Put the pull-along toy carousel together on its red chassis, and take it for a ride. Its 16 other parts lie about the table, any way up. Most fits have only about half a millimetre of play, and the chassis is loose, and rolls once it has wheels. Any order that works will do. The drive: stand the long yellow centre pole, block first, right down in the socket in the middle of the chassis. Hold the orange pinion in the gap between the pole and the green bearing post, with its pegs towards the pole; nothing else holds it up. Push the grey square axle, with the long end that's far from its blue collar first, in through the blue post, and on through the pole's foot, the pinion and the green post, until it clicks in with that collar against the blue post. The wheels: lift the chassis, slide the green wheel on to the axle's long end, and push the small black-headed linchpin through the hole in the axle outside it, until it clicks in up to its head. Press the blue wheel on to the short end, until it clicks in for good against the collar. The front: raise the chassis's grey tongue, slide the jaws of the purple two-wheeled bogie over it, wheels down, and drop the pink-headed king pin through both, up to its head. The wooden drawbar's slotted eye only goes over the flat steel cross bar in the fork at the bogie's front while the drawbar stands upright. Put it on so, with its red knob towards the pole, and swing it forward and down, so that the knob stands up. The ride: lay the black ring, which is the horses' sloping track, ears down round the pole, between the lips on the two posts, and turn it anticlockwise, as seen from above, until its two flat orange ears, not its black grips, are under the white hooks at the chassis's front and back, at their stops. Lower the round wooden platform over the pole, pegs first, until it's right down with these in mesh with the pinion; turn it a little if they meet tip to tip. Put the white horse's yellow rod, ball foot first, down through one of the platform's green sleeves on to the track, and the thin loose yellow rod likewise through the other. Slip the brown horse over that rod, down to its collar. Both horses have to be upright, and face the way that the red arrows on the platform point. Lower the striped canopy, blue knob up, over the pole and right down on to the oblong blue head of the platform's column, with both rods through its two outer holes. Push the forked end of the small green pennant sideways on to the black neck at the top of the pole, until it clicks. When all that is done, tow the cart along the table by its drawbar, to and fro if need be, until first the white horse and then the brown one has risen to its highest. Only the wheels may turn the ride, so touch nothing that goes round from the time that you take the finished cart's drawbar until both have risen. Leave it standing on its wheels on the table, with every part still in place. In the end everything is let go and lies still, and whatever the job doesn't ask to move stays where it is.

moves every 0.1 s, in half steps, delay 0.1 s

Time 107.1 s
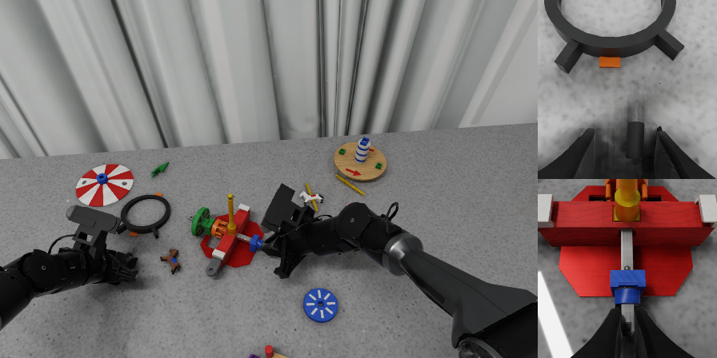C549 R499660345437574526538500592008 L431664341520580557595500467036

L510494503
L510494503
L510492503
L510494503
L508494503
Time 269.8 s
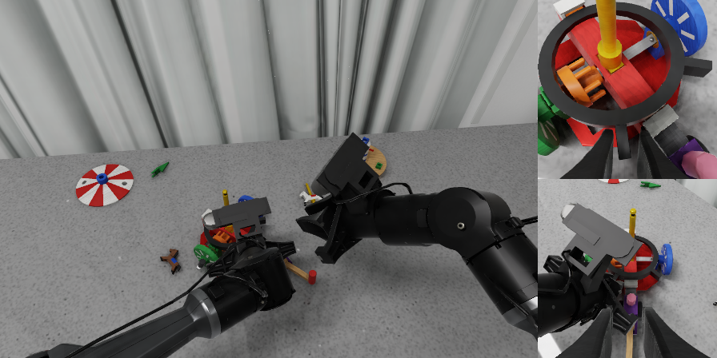C549 R513613328436565542555501583019 L489655340481578560595500530015

L498492502
L498494502
L496494502
L498494502
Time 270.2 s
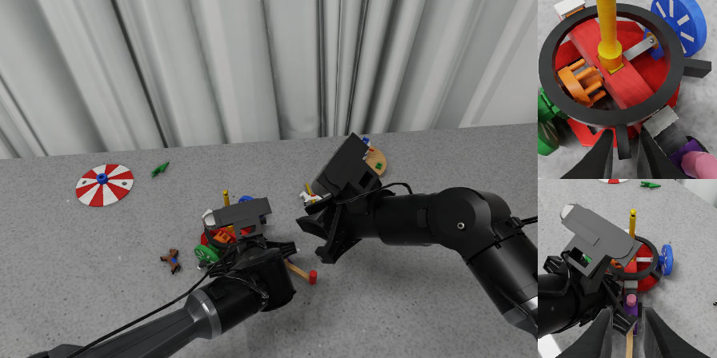C549 R513613328436565542555501583019 L489655340481577560595500530015

L498496502
L498496502
hold
hold
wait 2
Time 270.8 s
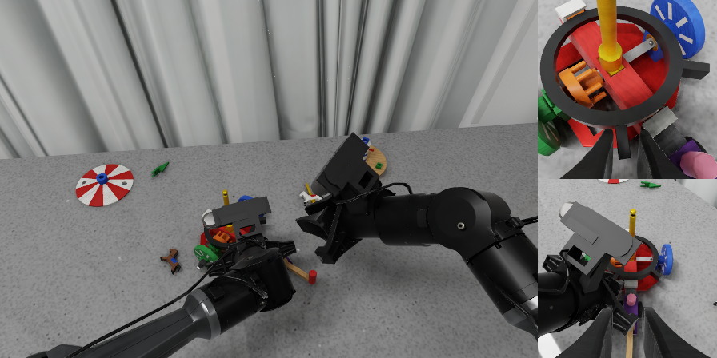C549 R513613328436565542555501583019 L489654340481577561595500530015

hold
R520518544496520498500
R540536588491540493500
R561552626489556493531 L506474478503506494500
R575562646489564491531 L514446459505510488500
R585562648493566493517 L514456461505510490500
